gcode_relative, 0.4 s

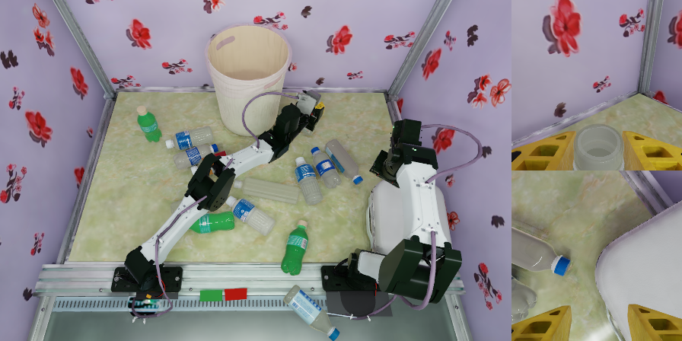R 260 -396 172, 34 -25 -91, -58 -81 1, 37. L 541 -216 162, 78 -62 -1, -62 -78 -1, 29. Camera -165 0 946, 49 -1 -87, -1 -100 1

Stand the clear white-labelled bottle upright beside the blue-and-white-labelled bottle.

T1 G91 G1 X0.0 Y0.0 Z0.0 A0.0 B0.0 C0.0 S36.3
T2 G91 G1 X0.7 Y0.2 Z-2.5 A0.2 B0.1 C-0.1 S65.6
